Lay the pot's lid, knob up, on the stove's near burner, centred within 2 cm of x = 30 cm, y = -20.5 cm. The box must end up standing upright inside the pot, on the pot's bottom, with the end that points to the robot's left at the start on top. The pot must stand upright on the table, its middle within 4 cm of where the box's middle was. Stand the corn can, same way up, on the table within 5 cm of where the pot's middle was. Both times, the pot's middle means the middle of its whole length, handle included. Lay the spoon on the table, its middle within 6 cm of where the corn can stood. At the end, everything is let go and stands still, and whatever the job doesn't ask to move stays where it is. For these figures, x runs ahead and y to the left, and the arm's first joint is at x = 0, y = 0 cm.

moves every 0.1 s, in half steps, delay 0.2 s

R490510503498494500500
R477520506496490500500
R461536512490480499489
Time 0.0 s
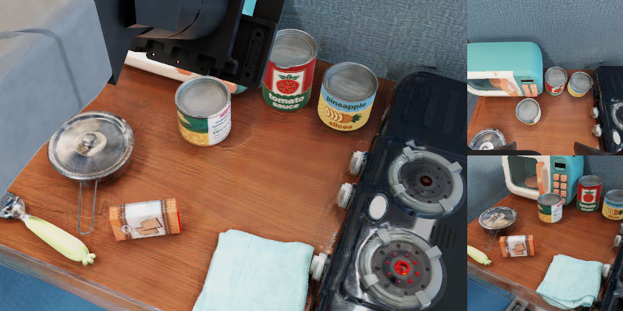C555 R497594342526567570593501464073

R444554517486470497489
R438570518482466496488
R436582518478462498500
R438584518478462498476
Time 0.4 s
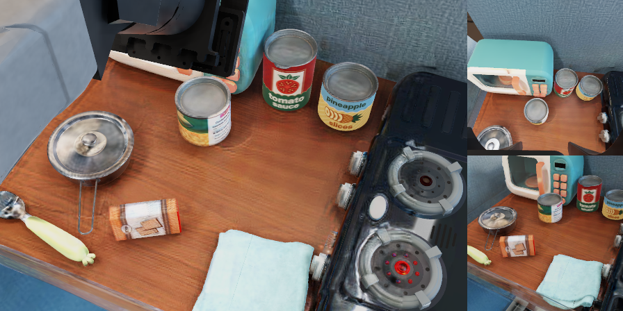C555 R489596345519567572597499475060

R438584518478462498485
R436582516478464498490
R436580516478464498509
R436582514480466500500
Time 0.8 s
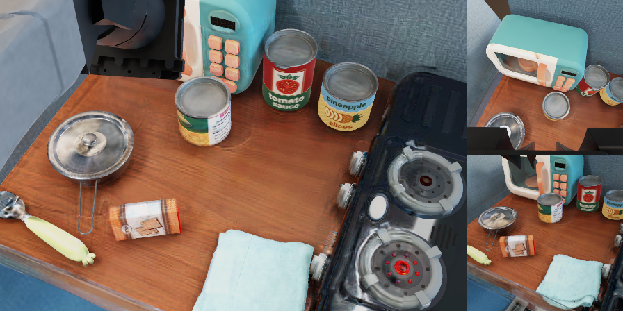C555 R480605348507573568600496494037

R437582512480466500500
R439582508480470500500
R445574507480472498500
R455566504482478498500
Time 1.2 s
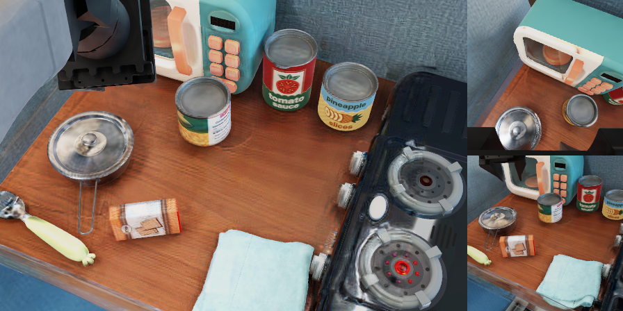C555 R470614351497578563599495511037

R466558501484482498500
R472550499486484501500
R474546499488486501500
R476542498490488501500
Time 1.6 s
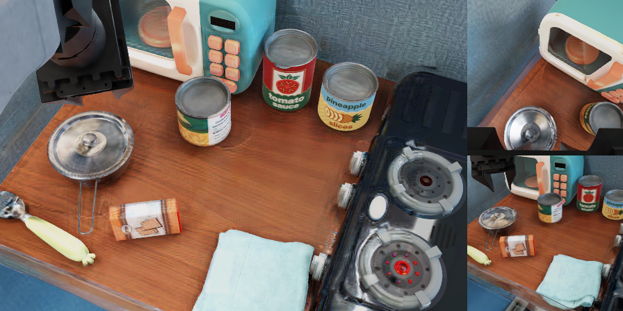C555 R464620352492581558598495521037

R478538498490490499500
R484534496490492499500
R484536494490492499500
R486536495490492499500
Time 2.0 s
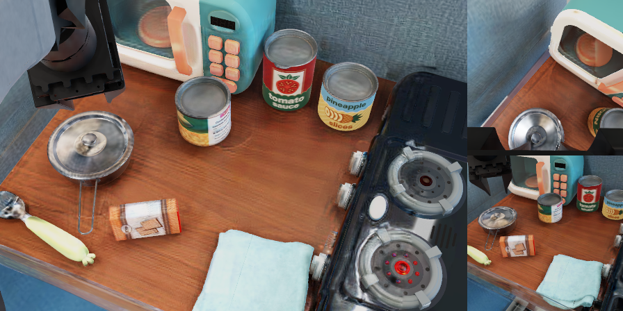C555 R461622353489582556597496525037

R484534496490492499500
R486532495490494501500
R491530493490494501500
R493524493492496501500
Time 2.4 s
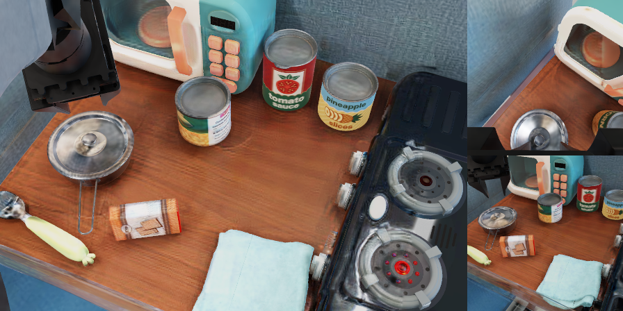C555 R459624353488583554596496527037

R495522493494496499500
R495522493494496499500
R495522493492496499500
R495522493492498501500
R497518492494498501500
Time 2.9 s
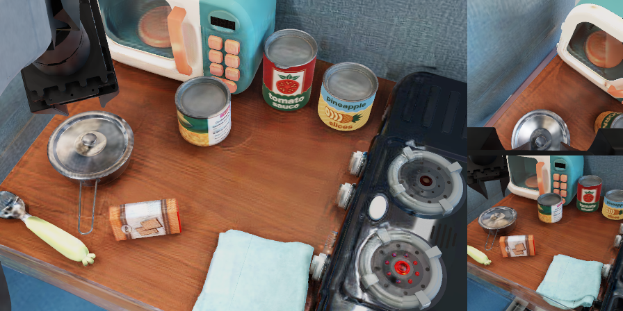C555 R459625354488583554596496528037

R499510494
R501504494
R501502494
R500500496
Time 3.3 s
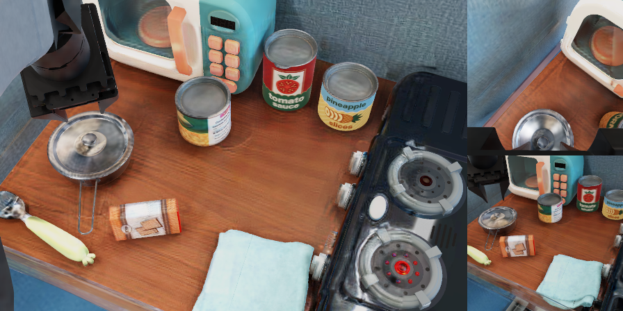C555 R459627353487585552596497529037

hold
hold
hold
R500512498496500500500
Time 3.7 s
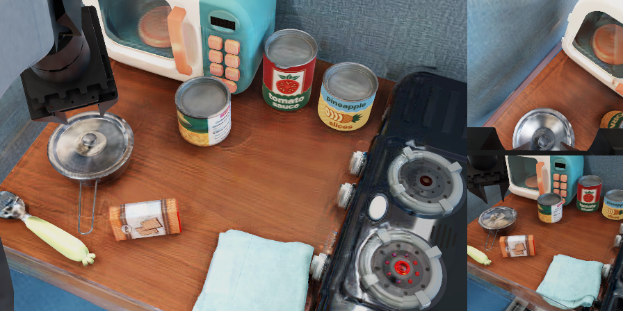C555 R458628353487585551596497529037

R500524498492500499500
R500524498492500499500
R500530496490500499500
R500530496490500499500
R500530498490500499500
R500530498490500499500
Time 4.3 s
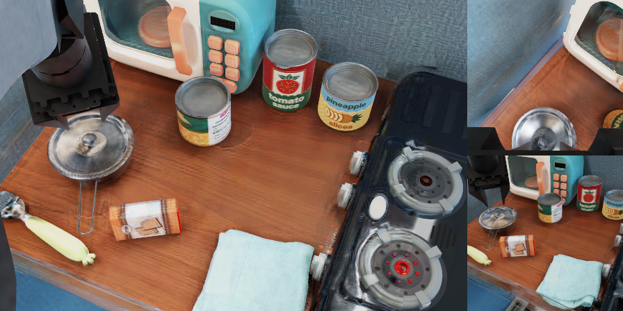C555 R458630352487586548596498529037

R500526498492500499500
R500522498492500499500
R500522500492500499500
R500522500492500499500
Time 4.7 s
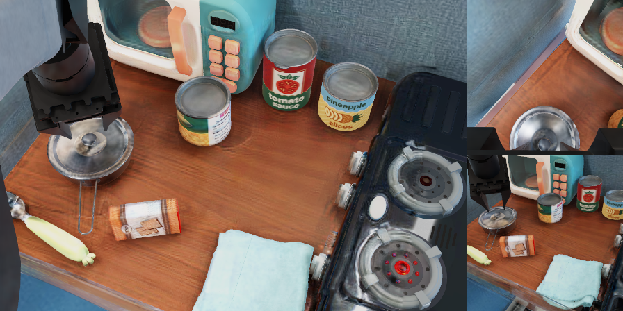C555 R459634352487588545596499529037

R500516500
R500508502
hold
hold
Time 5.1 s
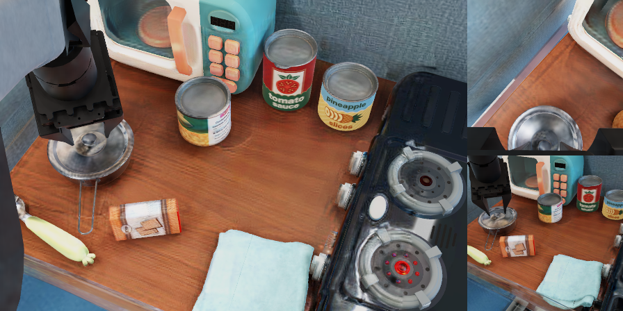C555 R459636352487589543596500529037

hold
hold
hold
R500496504
R500494504502500500463
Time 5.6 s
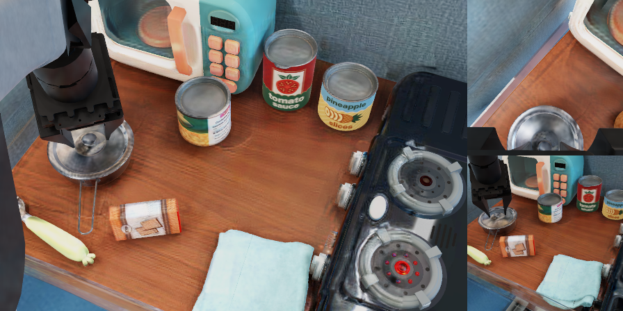C555 R459637351487590542596500529037

R500494504502500498463
R500496502502500500477
R500496502502500498486
R500496502502502498486
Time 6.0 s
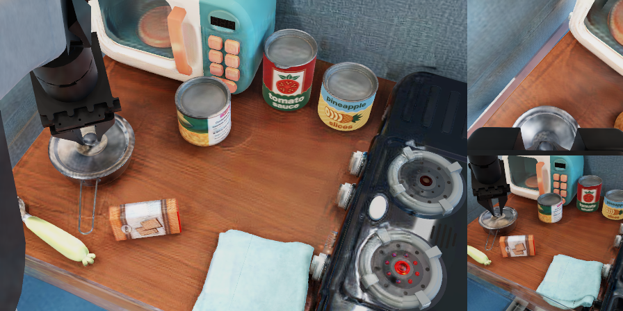C555 R458637352487590542596500530015

R500496502502502498486
R502496502
R502496502
R502496502
R502496502
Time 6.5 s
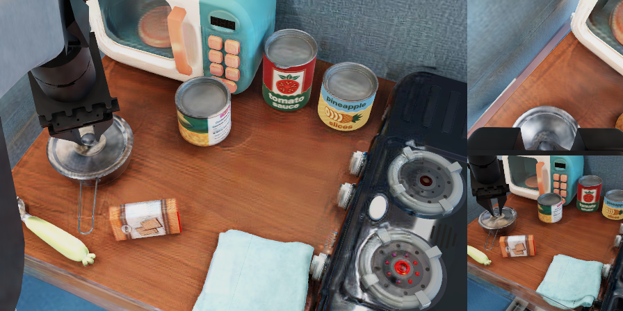C555 R458637351487590542596500529015

R502496502
R502496502
R502496502
R502496502
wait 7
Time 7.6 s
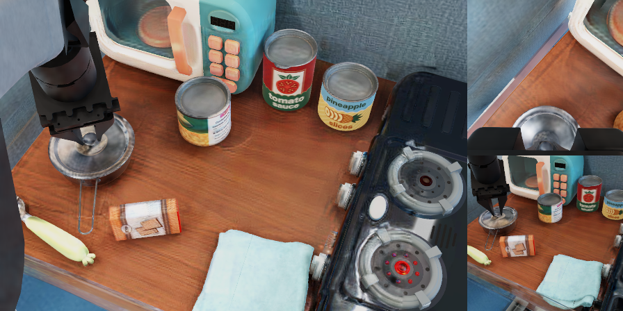C555 R459637352488590542596499529015

R498482504506498503490
R498468504510498503490
R508454499508498503490
R517448490
R539458472498492502490
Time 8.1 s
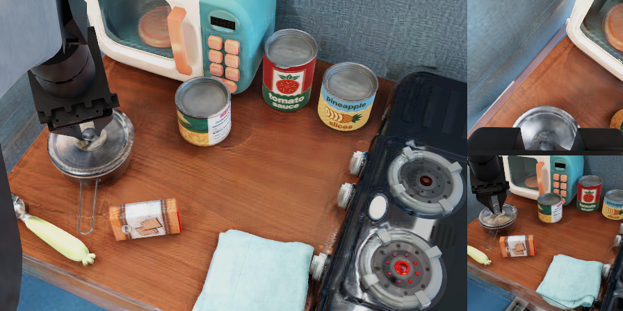C555 R458633352488588546596498529015

R559474454494488501490
R572490441490484501490
R571502437488480501490
R565512434486478503490
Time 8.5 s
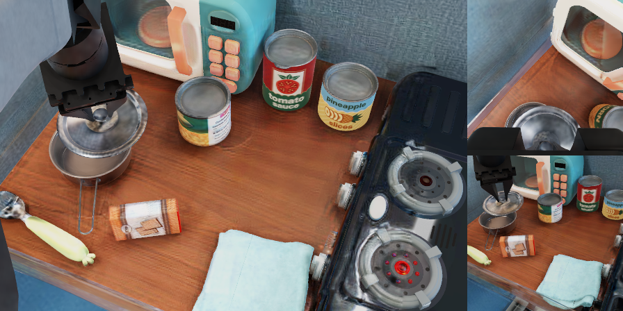C555 R468624351489586550596496528015

R563520432485480505490
R563522430485480505490
R561522432487482505490
R559518435487482505490
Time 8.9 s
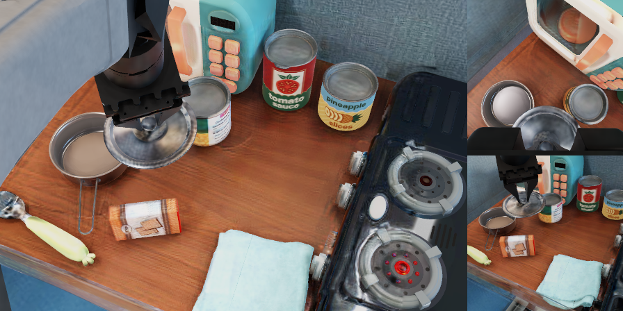C555 R481623344488587548595496532015

R556518437489482507490
R558516437489482507490
R560512442491482507490
R559508448493482507490
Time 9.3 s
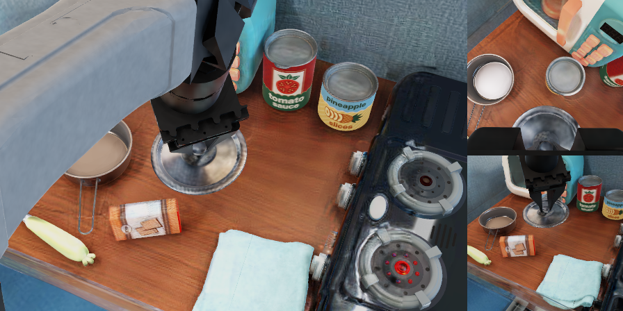C555 R494624336487588546594496534015

R561506454493482507490
R560512458493482509490
R559516455491482511490
R557518453493484511490
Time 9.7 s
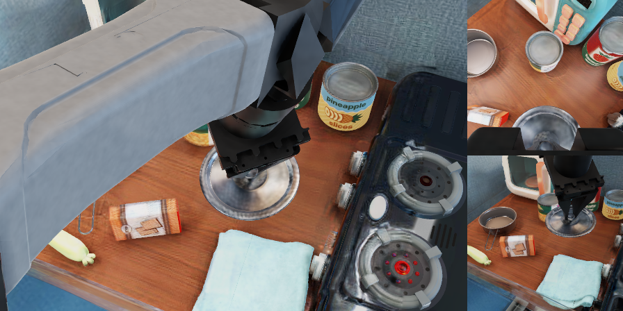C555 R508622329487588545593495536015

R557514453493484511490
R557514455495484512490
R558514457495486512490
R560516460495486512490
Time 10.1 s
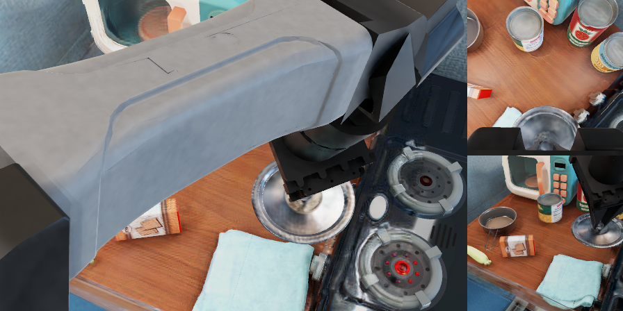C555 R521622322486589543592496538015

R560518460497488512490
R533518473497488514490
R527522474499490512490
R522524478499492514490
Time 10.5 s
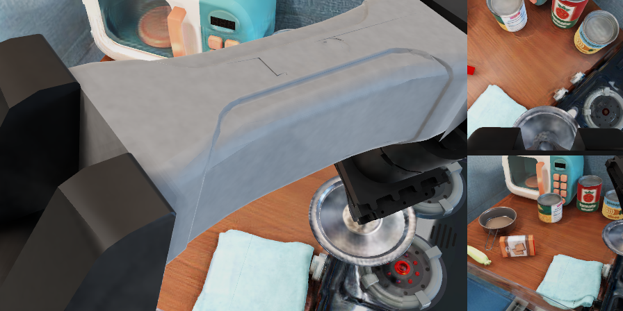C555 R534621316486590542592496539015

R528524481499492512490
R521524486499494512490
R515528487499496512490
R507530493499496512490
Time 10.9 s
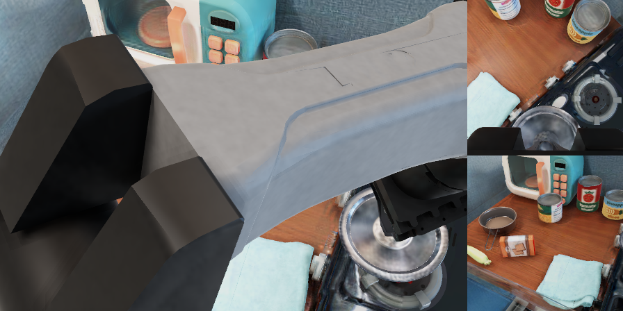C555 R540622313486590541591496541015

R509532493499498512490
R509532493501498510490
R511530493501498510490
R506526497501498508490
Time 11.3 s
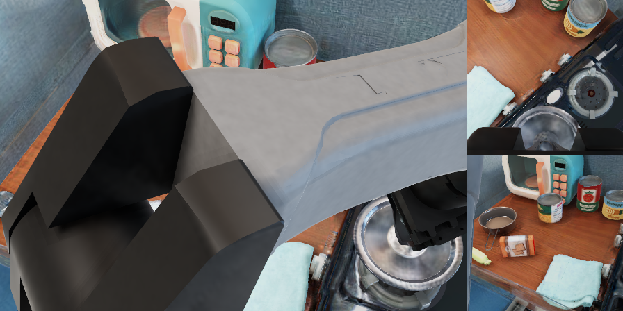C555 R542624312485590541591497541015

R502530498501498510490
R496534500501498510490
R494538499501498512490
R494538499501498512490
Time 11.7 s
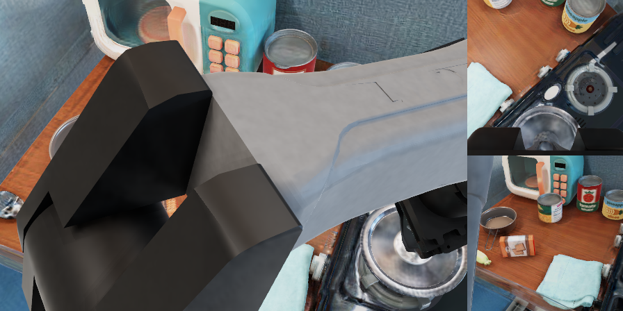C555 R543624311485590541591497541015

R490538497499498512490
R488536497499498514490
R486536497499498514490
R488534497499498514490
